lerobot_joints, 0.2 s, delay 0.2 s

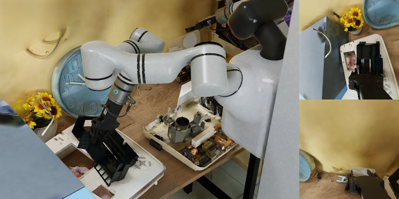R joints 29 120 -70 -108 -162 -78 175, 518 -222 223, 80 14 -58, 16 -99 -1, 64. L joints -48 -61 132 118 114 106 -248, 273 375 166, 11 46 -88, 0 -89 -46, 23. Camera -659 922 1116, 63 -49 -60, -62 -78 0
{"right_j1.pos": 29.0, "right_j2.pos": 119.6, "right_j3.pos": -69.8, "right_j4.pos": -107.6, "right_j5.pos": -162.0, "right_j6.pos": -77.9, "right_j7.pos": 175.4, "right_grip.pos": 100, "left_j1.pos": -47.9, "left_j2.pos": -60.8, "left_j3.pos": 132.1, "left_j4.pos": 117.8, "left_j5.pos": 114.2, "left_j6.pos": 105.9, "left_j7.pos": -247.7, "left_grip.pos": 37}

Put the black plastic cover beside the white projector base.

{"right_j1.pos": 29.0, "right_j2.pos": 119.6, "right_j3.pos": -69.8, "right_j4.pos": -107.6, "right_j5.pos": -162.0, "right_j6.pos": -77.9, "right_j7.pos": 175.4, "right_grip.pos": 100, "left_j1.pos": -45.3, "left_j2.pos": -61.4, "left_j3.pos": 133.8, "left_j4.pos": 116.6, "left_j5.pos": 117.6, "left_j6.pos": 103.1, "left_j7.pos": -246.3, "left_grip.pos": 0}
